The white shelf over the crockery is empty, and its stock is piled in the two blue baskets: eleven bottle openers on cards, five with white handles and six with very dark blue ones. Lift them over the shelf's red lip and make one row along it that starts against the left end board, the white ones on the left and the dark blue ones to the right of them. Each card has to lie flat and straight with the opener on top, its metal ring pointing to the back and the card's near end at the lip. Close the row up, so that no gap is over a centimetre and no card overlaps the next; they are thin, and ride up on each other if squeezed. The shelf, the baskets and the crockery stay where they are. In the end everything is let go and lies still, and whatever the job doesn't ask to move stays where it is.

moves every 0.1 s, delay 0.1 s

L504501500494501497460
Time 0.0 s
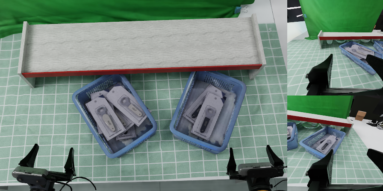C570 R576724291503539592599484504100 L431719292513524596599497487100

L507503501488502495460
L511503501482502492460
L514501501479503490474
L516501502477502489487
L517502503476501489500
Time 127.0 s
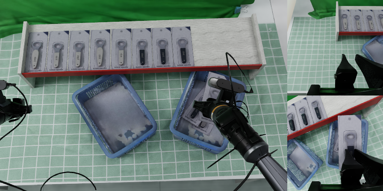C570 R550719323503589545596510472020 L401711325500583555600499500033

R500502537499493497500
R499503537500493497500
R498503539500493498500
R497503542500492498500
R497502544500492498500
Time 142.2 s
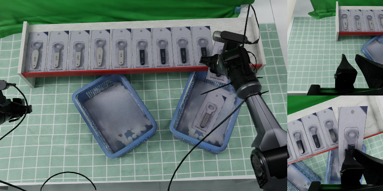C570 R560718357509593536597500475020 L401711325501583555600499500033

R512505536501484499500
R511509530499486500500
R509511525498489500500
R508513520497491501500
R506512517497492501500
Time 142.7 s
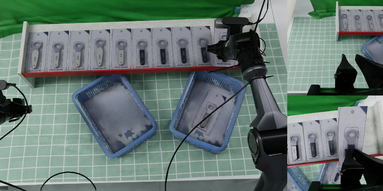C570 R565720370505592538600497495020 L401711325501583555600499500033

R505510514498493501500
R503508509499496501500
R502509505498498502500
R501511503498499502500
R501512502497499502500
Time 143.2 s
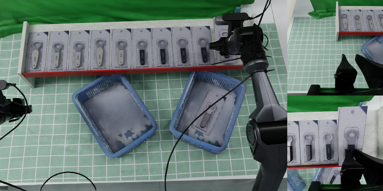C570 R567722374503593536600496502020 L401711325501583555600499500033

R502513502497499502500
R502513502497500502500
R501510502
R500507502
R499505502
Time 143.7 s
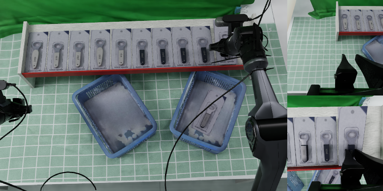C570 R568725375503595533600496502020 L401711325501583555600499500033

R499504502
R499504502
R499504501
R500502501
hold
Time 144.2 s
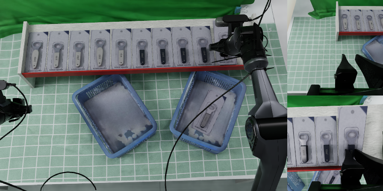C570 R568726375502595532600498502020 L401711325501583555600499500033

hold
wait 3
R500500500500500500508
R500500499
R500501499
R500502499
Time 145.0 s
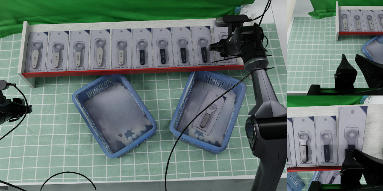C570 R568726375501595532600498502020 L401711325501583555600499500033

R500504499
R500505498
R500507498
R500508498
R501508499
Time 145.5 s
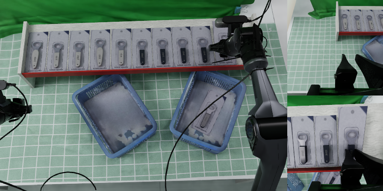C570 R568728375501595532600498502020 L401711325501583555600499500033

R500508499
R500507499
R501507498
R500507498
R500507498
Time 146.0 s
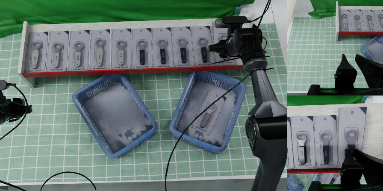C570 R568728375501594533600498502020 L401711325501583555600499500033

R500506498
R500506498
R500506498
R500505498
R500504498
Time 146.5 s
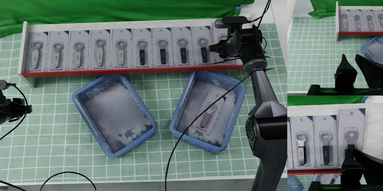C570 R568729375501594533600498502020 L401711325501583555600499500033

R500503498
R500503498
R500502498
R500502498
R500502498
R500502498
R500502498
R500501498
R500501498
hold
R500500499500500500514
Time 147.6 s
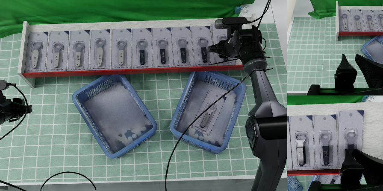C570 R568729375501594533600498502020 L401711325501583555600499500033

R500500500500500500514
R500494501501500500507
R499491500
R499484501
R499477502
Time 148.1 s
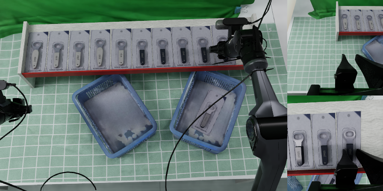C570 R569730374501595531600498502033 L401711325501583555600499500033

R499476504503499500500
R499477506506499500500
R499482506506499500500
R499483506506499500500
R499484506506499500500
R499484506506499500500
R499484507506499500500
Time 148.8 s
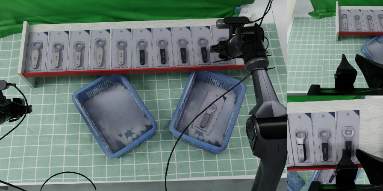C570 R569728373502596529600498501033 L401711325501583555600499500033

R499484507506499500500
R499486507505499500500
R499490506504500500500
R499493504
R499496503
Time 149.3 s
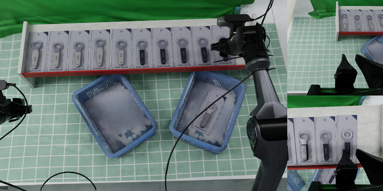C570 R569725374501595532600498502033 L401711325501583555600499500033

R499498501
R500499501
hold
hold
hold
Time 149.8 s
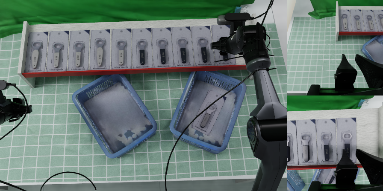C570 R569723375501594534600498502033 L401711325501583555600499500033

hold
R498494495502501500507
R497488490505502500507
R493490477503505501500
R490495466500508500500
R489500459497510500500
